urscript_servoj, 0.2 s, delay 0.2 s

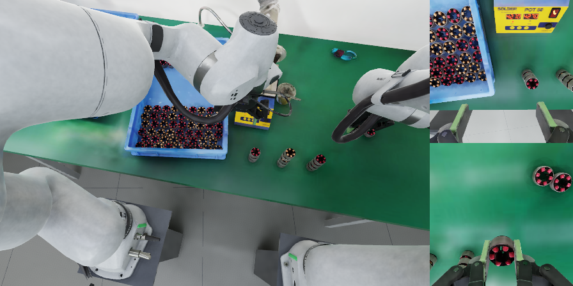R joints 9 0 -21 -145 0 143 -9, 441 -405 123, -3 1 -100, -3 -100 -1, 35. L joints -20 -7 -21 -138 -2 131 -39, 358 -7 206, 0 1 -100, 2 -100 -1, 91. Camera -2 -3 831, 40 8 -91, 19 -98 0
servoj([0.1542, -0.0041, -0.3687, -2.5243, 0.0062, 2.4971, -0.1636]) # right
rq_move(158) # right
servoj([-0.3480, -0.1212, -0.3657, -2.4034, -0.0362, 2.2793, -0.6789]) # left
rq_move(0) # left

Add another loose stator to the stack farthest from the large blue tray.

servoj([0.1576, -0.2805, -0.2933, -2.7514, -0.1262, 2.4750, 0.0200]) # right
rq_move(254) # right
servoj([-0.3012, -0.2603, -0.2583, -2.5350, -0.0813, 2.2803, -0.4757]) # left
rq_move(1) # left
